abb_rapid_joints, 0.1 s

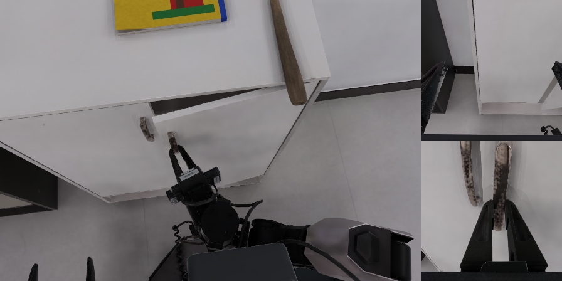R joints 71 112 -69 -43 -52 -5, 300 69 -122, 94 33 -9, 34 -94 1, 12. L joints -3 -1 -2 3 2 0, 128 334 -257, 99 0 -15, 1 -100 5, 106. Camera 105 30 544, 30 -4 -95, -13 -99 0
T_ROB_R: MoveAbsJ [71.1,112.0,-69.5,-43.0,-52.0,-4.6], vmax, fine, tool0;
T_ROB_R: g_MoveTo 11.8;
T_ROB_L: MoveAbsJ [-2.6,-1.5,-1.5,2.8,2.4,-0.4], vmax, fine, tool0;
T_ROB_L: g_MoveTo 106.0;

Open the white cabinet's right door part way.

T_ROB_R: MoveAbsJ [74.3,105.4,-59.4,-45.6,-49.0,-4.7], vmax, fine, tool0;
T_ROB_R: g_MoveTo 0.0;
